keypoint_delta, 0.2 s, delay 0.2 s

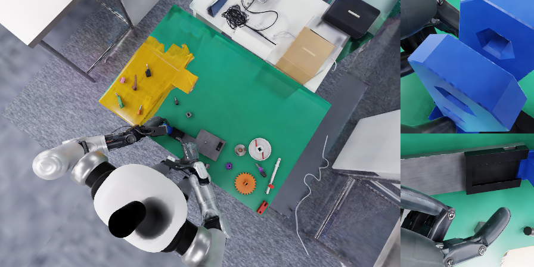R -123 1022 55, -65 71 28, 21 -19 96, 104, tips 105 101 75, 61 171 146, 33 96 74, 11 104 76, -12 113 68. L -185 1069 167, 67 70 -25, -43 9 -90, 25, tips 46 -127 87, 4 -132 147, -10 -96 73, -31 -98 75, -50 -97 68. Camera 1117, 1 99 13, 100 -1 0

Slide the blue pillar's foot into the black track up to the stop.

R500500500 L507500497506499512494501487t500500500
